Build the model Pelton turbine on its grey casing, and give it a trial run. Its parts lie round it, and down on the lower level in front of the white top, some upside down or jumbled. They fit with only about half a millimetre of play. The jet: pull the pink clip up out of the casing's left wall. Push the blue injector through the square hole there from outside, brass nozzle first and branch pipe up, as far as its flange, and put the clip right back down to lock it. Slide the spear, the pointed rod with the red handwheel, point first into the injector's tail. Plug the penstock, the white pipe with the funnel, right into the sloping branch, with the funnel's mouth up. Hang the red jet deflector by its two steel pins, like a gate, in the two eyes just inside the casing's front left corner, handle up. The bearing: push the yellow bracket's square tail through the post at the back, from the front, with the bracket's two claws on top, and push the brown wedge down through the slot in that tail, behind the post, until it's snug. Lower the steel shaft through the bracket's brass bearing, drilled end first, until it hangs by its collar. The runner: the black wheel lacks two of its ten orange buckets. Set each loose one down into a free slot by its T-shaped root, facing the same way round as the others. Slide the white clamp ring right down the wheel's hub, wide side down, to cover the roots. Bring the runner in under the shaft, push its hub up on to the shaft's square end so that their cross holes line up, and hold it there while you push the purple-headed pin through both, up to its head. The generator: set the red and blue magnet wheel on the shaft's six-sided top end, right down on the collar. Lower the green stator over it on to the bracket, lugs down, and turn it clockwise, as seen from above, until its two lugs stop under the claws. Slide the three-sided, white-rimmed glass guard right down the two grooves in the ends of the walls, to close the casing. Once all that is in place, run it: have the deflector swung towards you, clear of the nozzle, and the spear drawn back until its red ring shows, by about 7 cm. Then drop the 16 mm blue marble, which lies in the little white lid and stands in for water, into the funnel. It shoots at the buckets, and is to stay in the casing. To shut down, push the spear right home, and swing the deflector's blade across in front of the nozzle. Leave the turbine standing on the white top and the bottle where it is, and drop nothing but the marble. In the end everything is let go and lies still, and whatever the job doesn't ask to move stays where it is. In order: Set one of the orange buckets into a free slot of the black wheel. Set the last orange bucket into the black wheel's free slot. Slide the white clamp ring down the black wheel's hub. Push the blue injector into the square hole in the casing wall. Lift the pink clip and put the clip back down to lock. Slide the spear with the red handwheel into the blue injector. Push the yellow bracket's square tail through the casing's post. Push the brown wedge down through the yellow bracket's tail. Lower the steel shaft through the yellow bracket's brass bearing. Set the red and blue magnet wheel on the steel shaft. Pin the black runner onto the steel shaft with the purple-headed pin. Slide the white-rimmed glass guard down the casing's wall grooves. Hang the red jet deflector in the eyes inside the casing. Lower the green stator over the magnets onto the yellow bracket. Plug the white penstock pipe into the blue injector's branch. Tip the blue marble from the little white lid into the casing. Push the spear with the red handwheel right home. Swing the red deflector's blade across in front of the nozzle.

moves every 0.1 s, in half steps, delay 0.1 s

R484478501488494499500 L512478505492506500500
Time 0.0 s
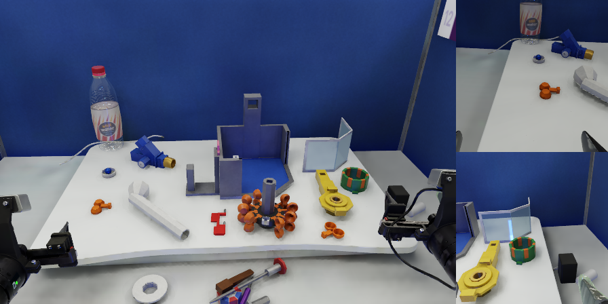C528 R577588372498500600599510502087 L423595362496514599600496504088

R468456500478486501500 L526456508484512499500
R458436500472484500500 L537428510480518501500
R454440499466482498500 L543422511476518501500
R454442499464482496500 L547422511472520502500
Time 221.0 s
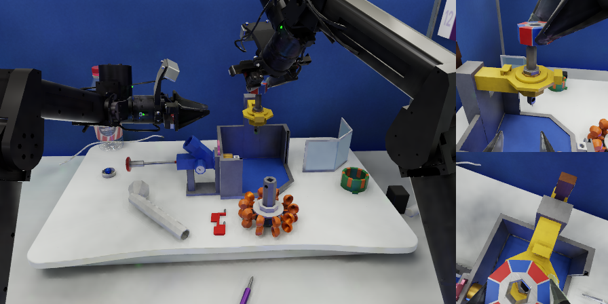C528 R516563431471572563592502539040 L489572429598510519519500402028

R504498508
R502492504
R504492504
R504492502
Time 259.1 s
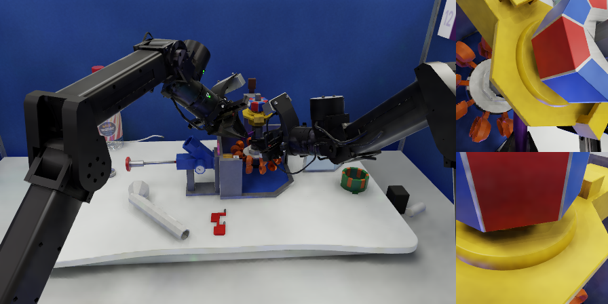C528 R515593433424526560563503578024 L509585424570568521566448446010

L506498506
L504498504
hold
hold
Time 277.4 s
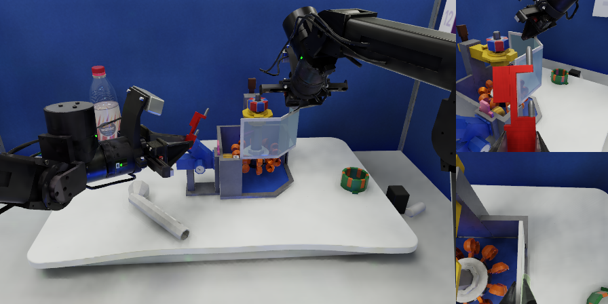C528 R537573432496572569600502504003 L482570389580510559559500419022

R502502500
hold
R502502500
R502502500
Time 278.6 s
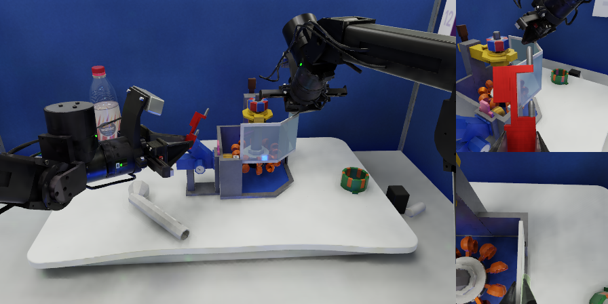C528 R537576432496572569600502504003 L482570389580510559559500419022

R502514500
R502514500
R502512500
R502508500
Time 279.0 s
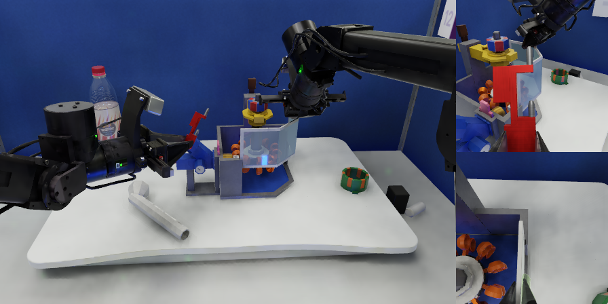C528 R537579432496572569600502504003 L482570389580510559559500419022

R502508500
R502510500
R502514500
R502516500
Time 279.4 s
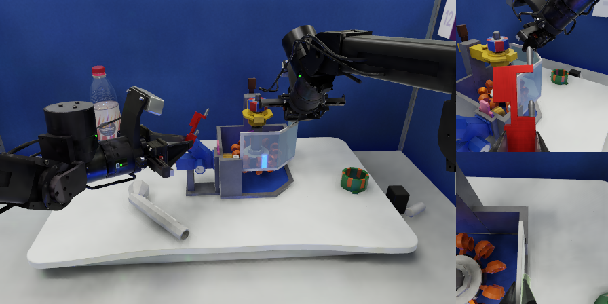C528 R537581432496572569600502504003 L482570389580510559559500419022

R502512500
R502512500
R502512500
R502514500
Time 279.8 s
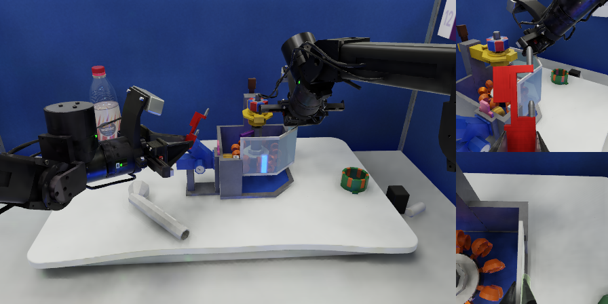C528 R537584432496572569600502504003 L482570389580510559559500419022

R502514500
R502512500
R502512500
R502514500
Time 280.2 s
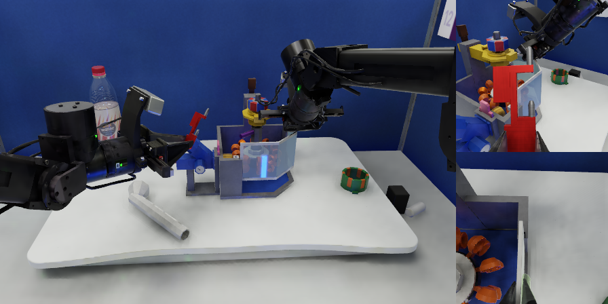C528 R537587432496572569600502504003 L482570389580510559559500419022

R502514500
R502514500
R502512500
R502514500
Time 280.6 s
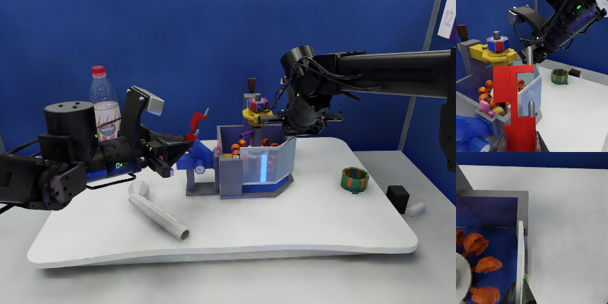C528 R537590432496572569600502504003 L482570389580510559559500419022

R502514500
R502514500
R502516500
R502514500
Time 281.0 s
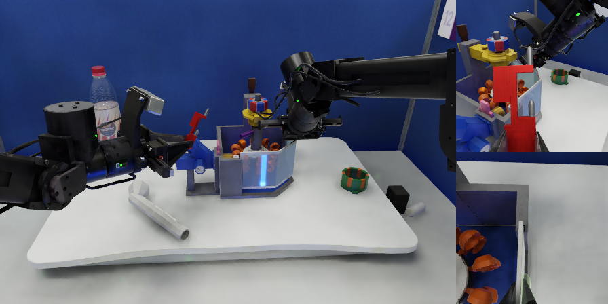C528 R537592432496572570600502504003 L482570389580510559559500419022

R502516500
R502516500
R502516500498500498497
R500514498
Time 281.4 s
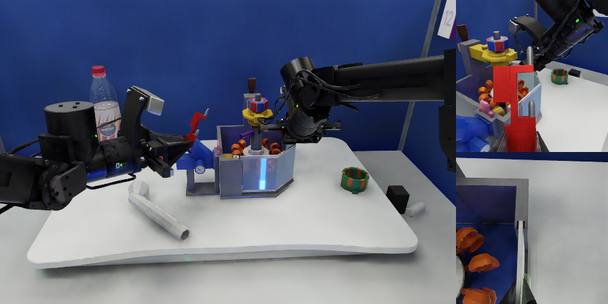C528 R537594432496571570600502504003 L482570389580510559559500419022

R500514498
R502514498
R502512498
R502510498
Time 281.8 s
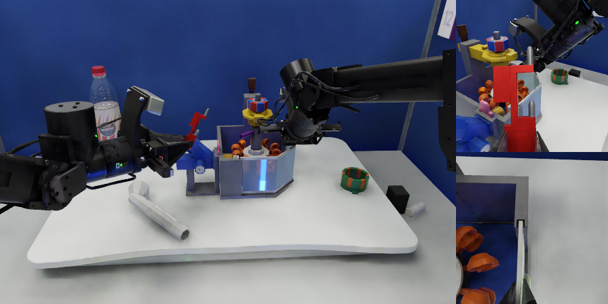C528 R537595432496572570600502504003 L482570389580510559559500419022

R502508500
R502508500
R502506498
hold
hold
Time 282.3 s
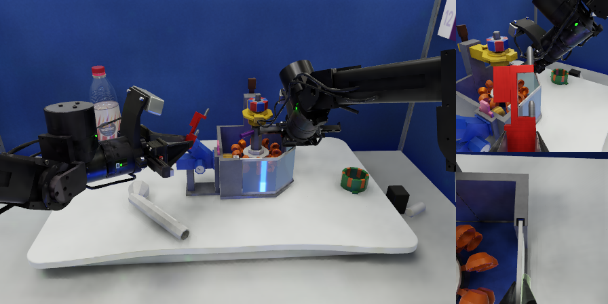C528 R537595432496572569600502504003 L482570389580510559559500419022

hold
R500500500500500500516 L508500506507496512490
R500500500500500500516 L515500513516492527490
R501480480498498500512 L517504519518490535490
R500460460 L513510519518488539490
R505452452490484495500 L513512519516490541490
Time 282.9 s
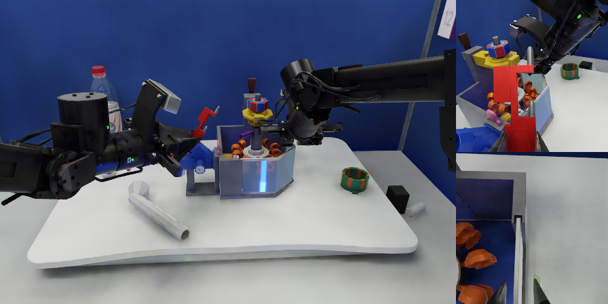C528 R538593430496572569600502504018 L486568391576515563560518422022

R507462456485470491500 L513512519516492541490
R508478464479462489500 L511512519516492541490
R506484468479458489500 L511510517515492543490
R504488470481456491500 L511508517515494543490
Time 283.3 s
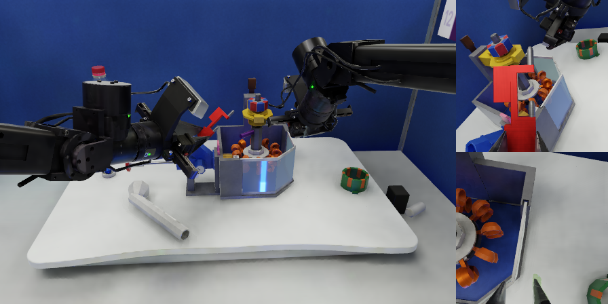C528 R539585424489577562598498520018 L490568394569526568556541428022

R504492470480456493500 L509510515513496543490
R504492472482454497500 L509512515513496543490
R502492472482454499500 L509510515513498543490
R502492470484454501500 L509508515513498543490
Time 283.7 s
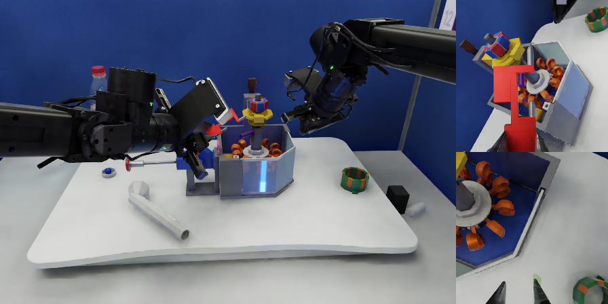C528 R541582420478583550590497544018 L493569396560535572544561434022

R502490468486454503500 L507508514511498543490
R504490468488452507500 L507508512511500543490
R502488468489452511500 L507508512511500545490
R500488468493454514500 L507508512511500545490
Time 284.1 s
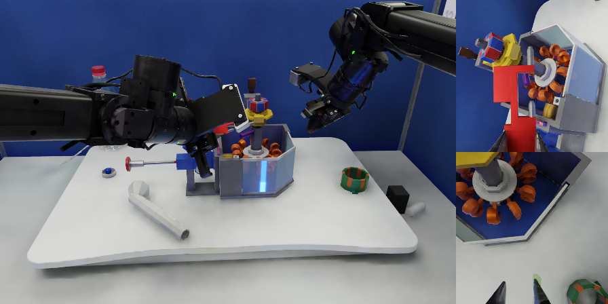C528 R544579416464586537575502567018 L497569399550543575525576440022

R500484466495454516500 L507508512511500545490
R500482468499454520500 L505508512509502545490
R500482466501456524500 L505506510509502545490
R498480466504458526500 L505506510509502545490
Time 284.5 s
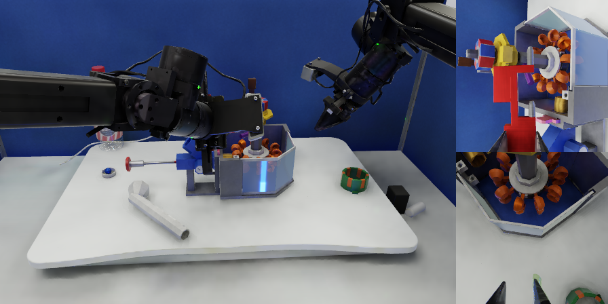C528 R546576412449582526555508583018 L500569402539549578502584446022

R498478468506460528500 L505506510509502545490
R498476470510462531500 L503506512507504545490
R500476468514464533500 L503506510507504545490
R498474468518468533500 L503506510507504545490
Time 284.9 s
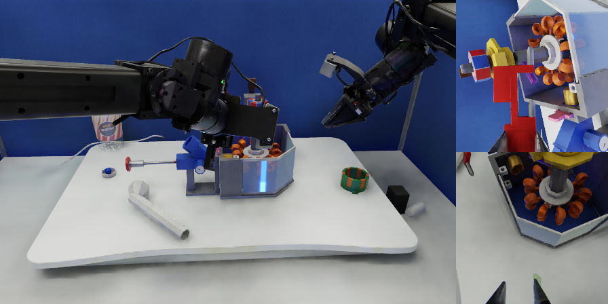C528 R548572407433572517533508594018 L503569404528553580478585452022

R498472468520472535500 L506506508507504545490
R493474478515482525500 L503504510505502544490
R491482487505490516500 L501502510505502546490
R490488491499496510500 L499504510505504546490
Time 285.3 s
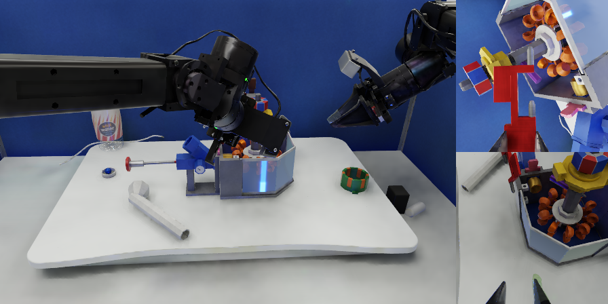C528 R549570404422560515520502598018 L506570406517555582454578457022

R490488491497498510500 L502504508505504546490
R490490493498498508500 L502504508505504546490
R490490493498498508500 L502504508505504546490
R494494494498498506500 L501502510503502546490
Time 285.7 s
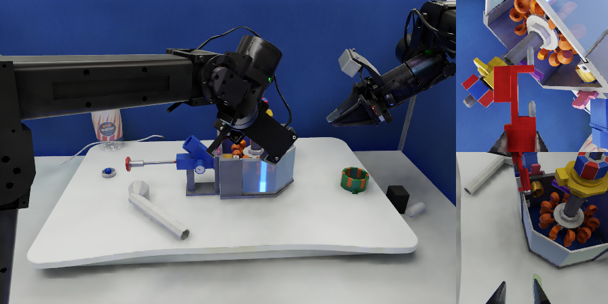C528 R549569404420559514519502598018 L509570408506554584433565463022

R496496496 L501502510503502548490
L500504508501502548490
L498506508501502548490
L498506508501502548490
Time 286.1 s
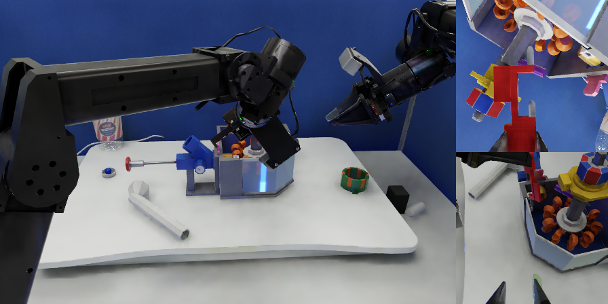C528 R548568403419557513518503598018 L511571411494552585417545467022

L500506508501502548490
L500510508499502548490
L500514508497502550490
L498534506493502544490
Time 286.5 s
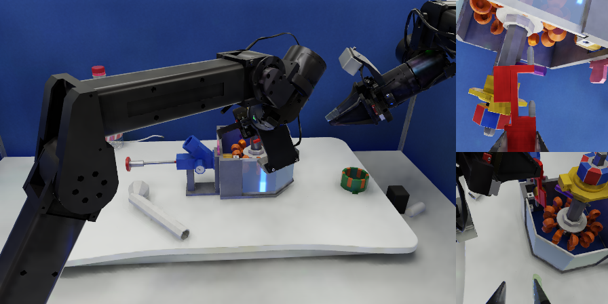C528 R548568403419557513518503598018 L514573414482548586406518470022

L496546504492500536490
L494538504493500524490
L482526499495498516490
L474518496497498510490
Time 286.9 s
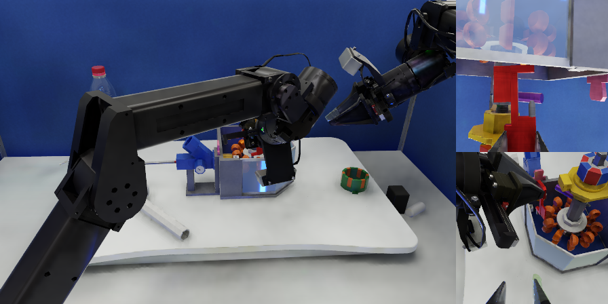C528 R548568403419557513518503598018 L515581414477550584404504471022

L472516498500496508490
L478502501
L478494499
L476490495
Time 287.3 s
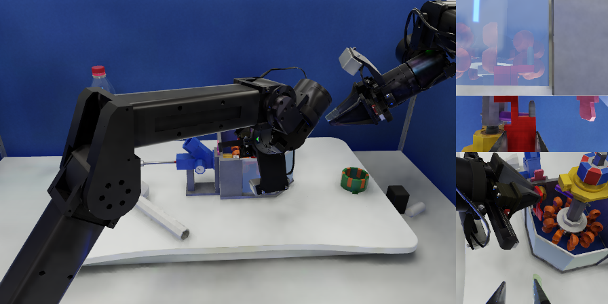C528 R548568403419557513518503598018 L512585414475551583404500471022

L472488494
L474490494
L474490496
L480492497
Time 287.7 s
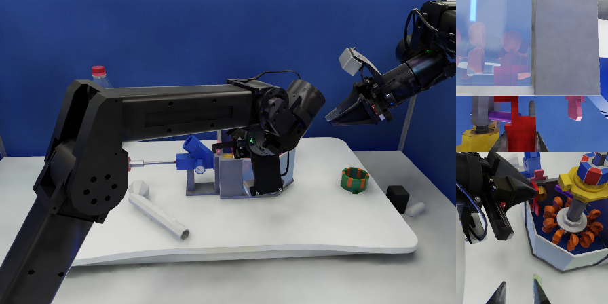C528 R548568403419557513518503598018 L510585413475550583404500471022

L486490499
L488492499
L488492497
L488492497
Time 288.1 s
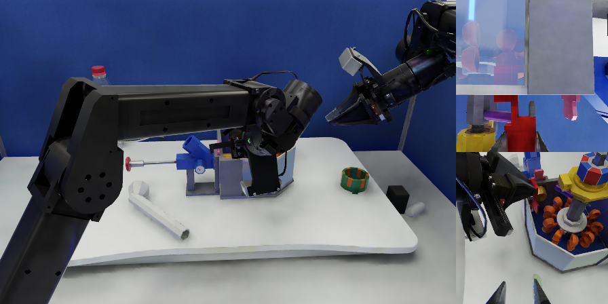C528 R548568403419557513518503598018 L509585413475550583404500471022

L490492497
L490494499
L492498500
L494498500
